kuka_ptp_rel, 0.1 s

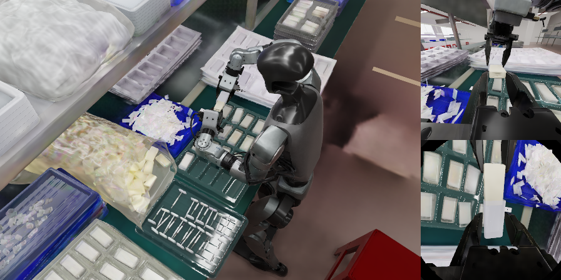R joints -72 -66 57 -6 18 19 64, 295 -106 107, 8 43 -90, 96 22 19, 37. L joints -23 1 2 1 1 4 -72, 274 -31 116, 26 -97 3, -96 -26 -5, 28. Camera -164 703 1070, 32 -51 -80, -84 -54 0

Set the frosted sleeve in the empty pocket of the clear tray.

R: GRIP(0.0)
L: PTP_REL {A1 -0.43, A2 -0.05, A3 0.10, A4 1.17, A5 -0.33, A6 -0.67, A7 -0.35}
L: GRIP(0.0)
